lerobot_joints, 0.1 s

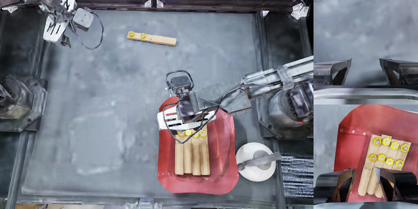R joints 13 4 16 0 64 92, -92 -95 125, -2 9 -100, 21 -97 -9, 33. L joints 47 -12 34 -6 65 61, 196 266 133, -2 -10 -99, -98 22 0, 48. Camera -246 -27 831, 30 1 -95, 3 -100 0
{"right_j1.pos": 12.9, "right_j2.pos": 4.5, "right_j3.pos": 15.9, "right_j4.pos": -0.5, "right_j5.pos": 63.5, "right_j6.pos": 91.5, "right_grip.pos": 53, "left_j1.pos": 47.1, "left_j2.pos": -11.9, "left_j3.pos": 33.9, "left_j4.pos": -5.9, "left_j5.pos": 64.7, "left_j6.pos": 61.3, "left_grip.pos": 77}

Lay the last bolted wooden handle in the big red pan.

{"right_j1.pos": -0.7, "right_j2.pos": 5.9, "right_j3.pos": 11.9, "right_j4.pos": 2.7, "right_j5.pos": 66.5, "right_j6.pos": 64.4, "right_grip.pos": 53, "left_j1.pos": 47.1, "left_j2.pos": -11.9, "left_j3.pos": 33.9, "left_j4.pos": -5.9, "left_j5.pos": 64.7, "left_j6.pos": 61.3, "left_grip.pos": 77}
